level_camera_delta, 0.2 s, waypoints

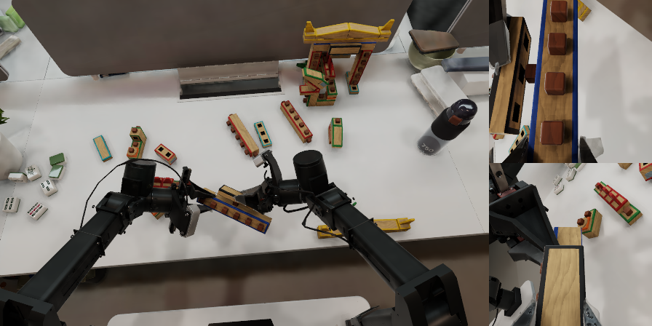R -18 720 278, -93 35 7, 31 70 65, 31. L -103 742 274, 86 48 14, -30 71 -63, 31. Camera 903, -2 89 46, 100 2 0

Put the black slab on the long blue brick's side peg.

R500500499500501500488 L500500500500500500488
